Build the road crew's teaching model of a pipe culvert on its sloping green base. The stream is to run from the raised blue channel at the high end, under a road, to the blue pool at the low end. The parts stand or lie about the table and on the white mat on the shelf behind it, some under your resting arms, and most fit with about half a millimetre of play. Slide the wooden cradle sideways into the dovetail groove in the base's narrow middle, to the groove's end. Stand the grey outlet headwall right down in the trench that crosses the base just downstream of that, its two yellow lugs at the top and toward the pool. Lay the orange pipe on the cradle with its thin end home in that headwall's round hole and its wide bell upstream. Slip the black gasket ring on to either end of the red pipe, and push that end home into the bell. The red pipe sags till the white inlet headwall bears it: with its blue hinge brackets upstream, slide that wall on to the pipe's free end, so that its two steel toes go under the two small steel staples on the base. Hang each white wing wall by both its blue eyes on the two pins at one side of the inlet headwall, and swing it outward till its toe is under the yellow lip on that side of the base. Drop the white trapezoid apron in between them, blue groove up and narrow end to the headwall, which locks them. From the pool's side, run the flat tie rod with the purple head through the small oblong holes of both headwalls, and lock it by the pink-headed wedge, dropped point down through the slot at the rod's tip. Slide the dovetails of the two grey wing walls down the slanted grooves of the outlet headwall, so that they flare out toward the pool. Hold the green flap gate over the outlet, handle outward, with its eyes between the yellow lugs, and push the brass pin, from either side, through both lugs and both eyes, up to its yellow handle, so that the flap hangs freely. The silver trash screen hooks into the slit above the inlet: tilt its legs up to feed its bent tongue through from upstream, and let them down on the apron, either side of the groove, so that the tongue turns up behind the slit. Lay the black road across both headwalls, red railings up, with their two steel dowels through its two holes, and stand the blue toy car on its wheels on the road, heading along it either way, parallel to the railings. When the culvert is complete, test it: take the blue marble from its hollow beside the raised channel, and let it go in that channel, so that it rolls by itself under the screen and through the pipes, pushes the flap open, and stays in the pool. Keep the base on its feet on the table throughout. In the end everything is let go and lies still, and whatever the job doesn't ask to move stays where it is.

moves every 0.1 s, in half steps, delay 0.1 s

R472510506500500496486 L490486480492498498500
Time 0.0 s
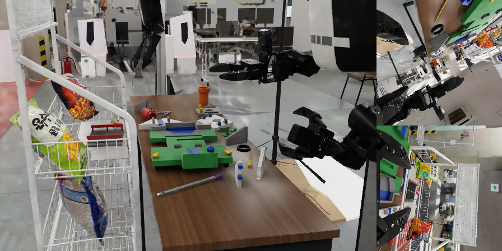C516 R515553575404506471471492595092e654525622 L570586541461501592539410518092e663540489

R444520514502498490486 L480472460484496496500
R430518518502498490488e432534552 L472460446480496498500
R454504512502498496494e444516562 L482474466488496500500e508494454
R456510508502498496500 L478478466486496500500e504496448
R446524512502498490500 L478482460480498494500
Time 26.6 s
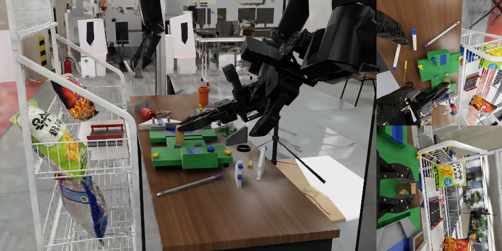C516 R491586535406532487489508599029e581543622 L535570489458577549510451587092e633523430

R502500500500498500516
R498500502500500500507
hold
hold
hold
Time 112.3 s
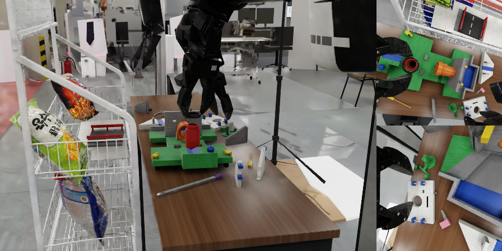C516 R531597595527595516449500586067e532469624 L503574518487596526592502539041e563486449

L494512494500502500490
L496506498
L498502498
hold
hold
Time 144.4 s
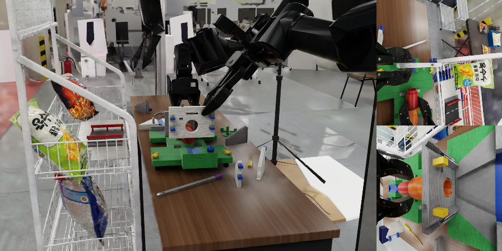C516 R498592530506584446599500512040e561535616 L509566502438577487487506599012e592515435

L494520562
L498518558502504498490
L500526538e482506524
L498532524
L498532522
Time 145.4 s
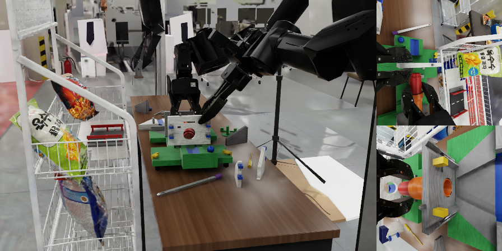C516 R498592530506584446599500512040e561535616 L507576516438577488488506599012e586521446

L502516504e494494500
L502516504e492494500
L500512502
L498506500
L498502502
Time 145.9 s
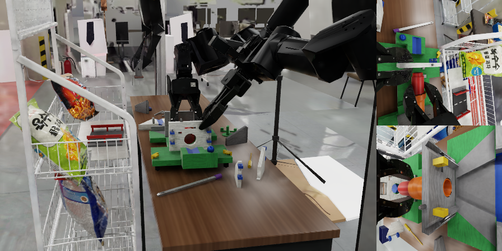C516 R498592530506584446599500512040e561535616 L508580517438578488488506599012e585521446

hold
hold
hold
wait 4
L498500506
L498502512
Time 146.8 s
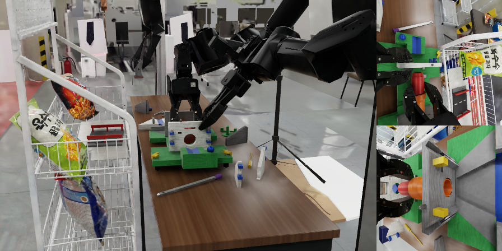C516 R498592530506584446599500512040e561535616 L508580517438578488489506599012e585521446

L500502510
L500504508
L500506510
L500506508
L502506506
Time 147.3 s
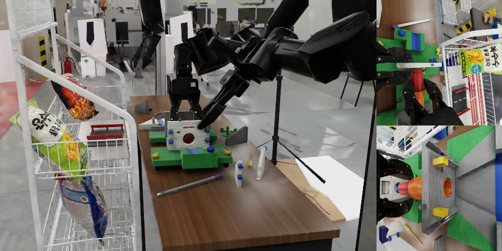C516 R498592530506584446599500512040e561535616 L507581520438577489489506599012e584522448

L502506506
L502504504
Le494494500
Le494494498
hold
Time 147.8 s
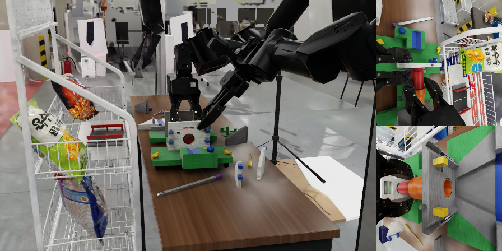C516 R498592530506584446599500512040e561535616 L507581521438578489489505599012e583522449

hold
hold
hold
hold
hold
L502502500
L502502500
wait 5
L500500504
L500500504
L500500506
L500500504
L500500506
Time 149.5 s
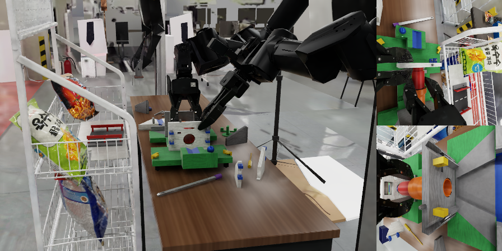C516 R498592530506584446599500512040e561535616 L507582521438578489489506599012e583522449

L498500504
L498500506e490492504
L498500506e488490502
L498500506
L500500506
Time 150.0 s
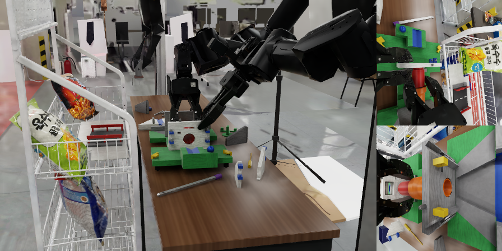C516 R498592530506584446599500512040e561535616 L507582522438578488488506599012e581521450

L500500508
L498500510
L498502512
L500502510
L500500508
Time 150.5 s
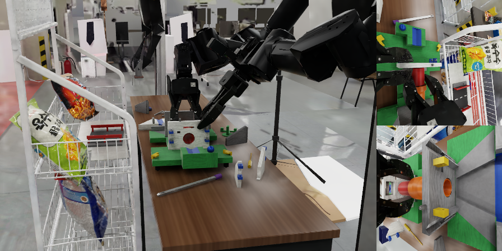C516 R498592530506584446599500512040e561535616 L507582524438578488488506599012e581521451

L500500506e490492502
Le490490502
hold
hold
hold
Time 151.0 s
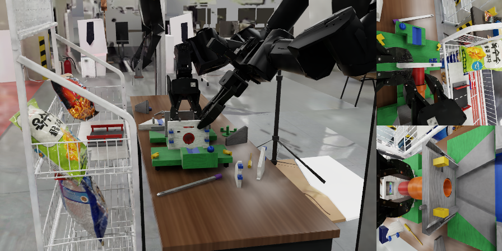C516 R498592530506584446599500512040e561535616 L507582524438578488488506599012e579520451

hold
R500500498502500502518 L500500502500500500518
R500500498502500502518 L500500502500500500518
R500498498500500500516 L500500500500500500516
R498498498500500500507 L498500498500500500507
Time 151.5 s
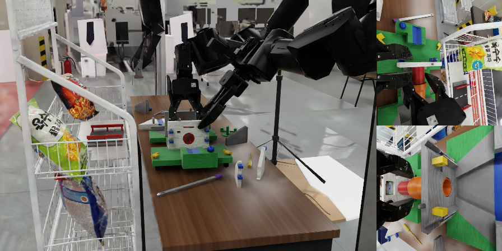C516 R498592531506584447599500512052e561535616 L507582525438578488489506599025e579520452

hold
hold
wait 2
R500482500 L508478500
R500464500 L516456502
R498428502498498502492 L524442478502504498500
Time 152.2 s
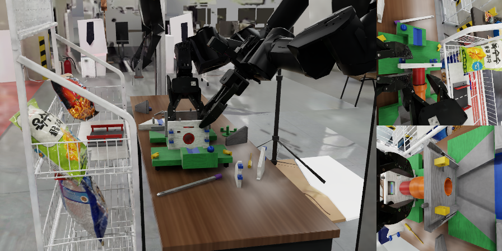C516 R498590530506584447599500511056e560534616 L508580525438578488488506599029e580519450

R496406508498500502492 L530440448500508496500
R496410502500496506478 L526456430500508496500
R502426494502490510482e470468520 L526472436502510496500
R508438492502488510487e470466522 L526484432500510494500
R502458496502492508495 L516488458500506496500
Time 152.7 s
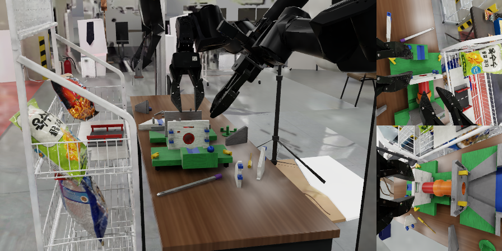C516 R499571530506585447599503516037e555529619 L516570511442581493496506600029e586510436

R508480494502488510500 L514490458500506498500
R514494492502484514500 L524494448500510496500e540452450
R516494490504480516500 L526492428500508496500e552444444
R512498494502488510500e494488514 L518494456500506496500
R512498494502488510500e492486516 L520496456500506496500
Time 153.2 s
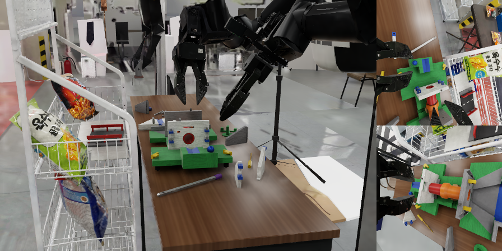C516 R501567528503586449595513528034e553526622 L521569498444583497503506600029e597500424

R512498494504484514500 L524496448500510496500
R516498488504478516500 L524494428500510494500
R510500492502486512500 L516494456500506496500
R508500494502488512500 L514492452500504498500
R512500492504484514500 L524496448500510496500
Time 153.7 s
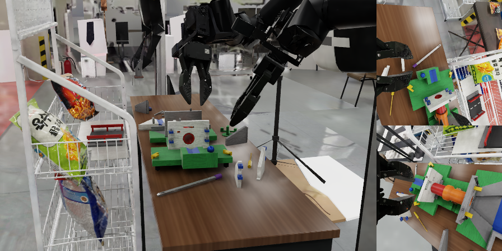C516 R504567526500588452589522540034e552524624 L527568486448586502510504599029e608491417

R516500488504480516500 L525494426498508496500
R510500492502488510500 L512494454
R510500494502488510500e492484514 L514494454500504498500
R512500492502484514500e490480516 L522496446502510496500
R516498490504478516500 L525494424498508496500
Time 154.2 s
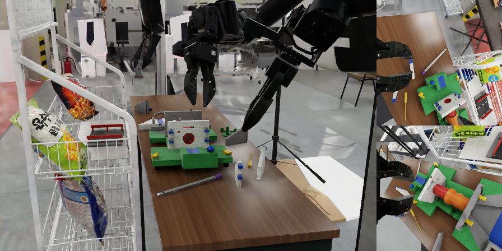C516 R507567524497589454580530552034e551522626 L533568473452588506518503598029e620484413

R512500492502486510500 L512494450
R510500494502488510500 L512498454500506496500
R512500492504484514500 L522500446502510494500
R516500488504480516500 L523500422498508496500
R510498492502486510500e490480510 L514498452
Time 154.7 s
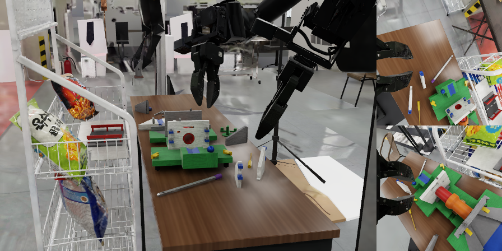C516 R510567522493589455568537564034e550519628 L538568459457590510526502597029e630478412

R510500494502488510500e488478510 L514508454498504498500
R510498492502484516500 L520518448500508496500
R518500488504478516500 L528524430500508494500
R512500494502486510500 L522518456500504496500
R514500492502484514500 L512510482
